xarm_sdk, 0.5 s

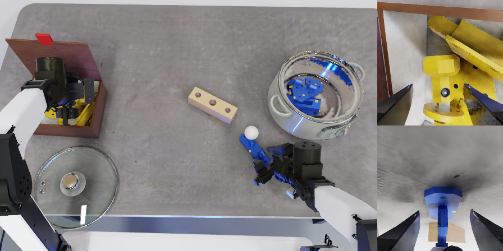R 298 -214 25, 57 40 -72, -58 81 -1, 53. L 461 348 64, 46 7 -88, -89 -2 -46, 54. Camera 2 1 882, 41 0 -91, 1 -100 1
right.set_servo_cartesian([298.2, -214.1, 24.6, -179.6, 43.9, -144.2])
right.set_gripper_position(513)
left.set_servo_cartesian([460.5, 347.8, 63.9, -152.3, 3.2, -87.1])
left.set_gripper_position(522)

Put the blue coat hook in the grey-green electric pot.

right.set_servo_cartesian([310.9, -207.7, 15.4, -179.3, 44.7, -144.3])
right.set_gripper_position(520)
left.set_servo_cartesian([460.4, 347.5, 64.0, -152.3, 3.2, -87.1])
left.set_gripper_position(526)
